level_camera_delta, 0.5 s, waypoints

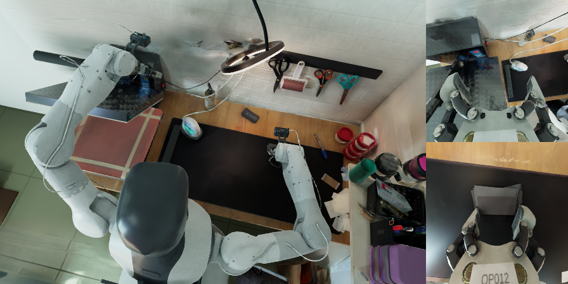R 323 1218 509, 6 91 40, 99 0 -14, 74. L -262 835 705, 21 83 52, 93 0 -37, 126. Camera 1234, 0 91 42, 100 0 0

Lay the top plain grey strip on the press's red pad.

R504492499499514501498
